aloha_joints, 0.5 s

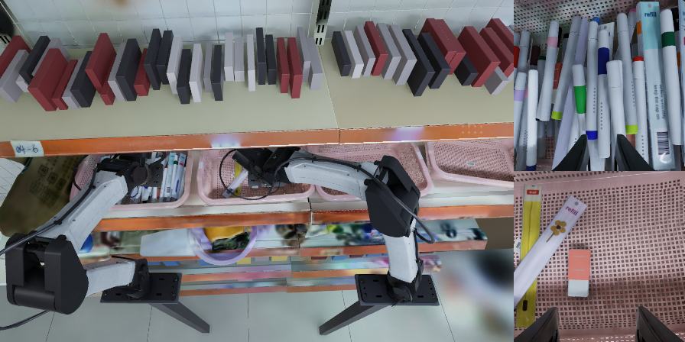R joints 58 116 93 -44 24 53, 310 12 97, 52 8 -85, 2 -100 -8, 47. L joints -8 68 47 -38 -17 -2, 295 357 123, 52 22 -82, 3 -97 -24, 18. Camera -178 20 867, 55 1 -84, 1 -100 -1
[-0.146, 1.192, 0.814, -0.661, -0.297, -0.031, 0.18, 1.005, 2.033, 1.620, -0.773, 0.413, 0.927, 0.48]

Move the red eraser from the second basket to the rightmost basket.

[0.112, 1.275, 0.824, -0.652, -0.187, 0.250, 0.18, 1.009, 2.260, 1.904, -0.974, 0.386, 0.978, 0.47]
